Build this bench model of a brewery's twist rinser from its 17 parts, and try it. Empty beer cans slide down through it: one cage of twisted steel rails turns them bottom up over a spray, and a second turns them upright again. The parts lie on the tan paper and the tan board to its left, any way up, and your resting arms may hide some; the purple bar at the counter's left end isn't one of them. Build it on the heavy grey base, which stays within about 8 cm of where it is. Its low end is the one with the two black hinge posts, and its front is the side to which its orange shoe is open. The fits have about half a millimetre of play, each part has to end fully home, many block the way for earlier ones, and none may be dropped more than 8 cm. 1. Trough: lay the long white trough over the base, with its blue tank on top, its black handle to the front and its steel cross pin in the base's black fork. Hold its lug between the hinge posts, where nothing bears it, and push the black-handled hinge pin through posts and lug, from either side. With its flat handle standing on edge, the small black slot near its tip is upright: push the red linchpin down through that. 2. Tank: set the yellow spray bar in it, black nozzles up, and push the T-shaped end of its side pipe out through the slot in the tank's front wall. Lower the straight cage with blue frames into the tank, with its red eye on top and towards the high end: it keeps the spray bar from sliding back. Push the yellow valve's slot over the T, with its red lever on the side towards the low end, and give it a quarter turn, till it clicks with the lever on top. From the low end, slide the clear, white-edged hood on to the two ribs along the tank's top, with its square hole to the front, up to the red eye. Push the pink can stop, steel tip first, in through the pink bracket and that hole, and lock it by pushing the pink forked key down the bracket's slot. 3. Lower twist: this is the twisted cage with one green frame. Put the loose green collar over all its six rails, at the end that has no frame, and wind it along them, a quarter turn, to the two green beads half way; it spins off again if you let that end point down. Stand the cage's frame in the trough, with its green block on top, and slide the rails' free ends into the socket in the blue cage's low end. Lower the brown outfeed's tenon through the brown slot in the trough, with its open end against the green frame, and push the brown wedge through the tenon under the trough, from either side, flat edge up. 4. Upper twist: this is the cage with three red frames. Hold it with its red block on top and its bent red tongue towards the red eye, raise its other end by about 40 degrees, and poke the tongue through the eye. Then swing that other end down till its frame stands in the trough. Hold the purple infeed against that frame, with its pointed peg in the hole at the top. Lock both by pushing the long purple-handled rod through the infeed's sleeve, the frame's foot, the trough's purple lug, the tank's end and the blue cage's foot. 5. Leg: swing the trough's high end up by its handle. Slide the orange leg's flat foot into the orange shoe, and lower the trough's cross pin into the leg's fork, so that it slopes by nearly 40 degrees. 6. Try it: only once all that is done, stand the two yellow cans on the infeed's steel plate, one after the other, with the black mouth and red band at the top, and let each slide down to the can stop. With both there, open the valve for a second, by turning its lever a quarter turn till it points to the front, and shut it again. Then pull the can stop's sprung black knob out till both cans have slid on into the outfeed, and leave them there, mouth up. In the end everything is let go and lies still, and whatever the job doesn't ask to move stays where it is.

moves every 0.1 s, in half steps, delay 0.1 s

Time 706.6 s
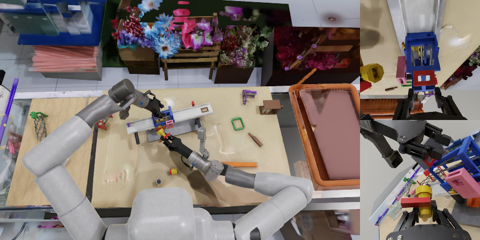C566 R477745343419492559536573559020e603725281 L478738369548587513474500596037e400668295

R486524516450518542490e469570494
R492532515451518538490e469566488
R498538514454520532490e472560484
R499536510460518529490e474552483
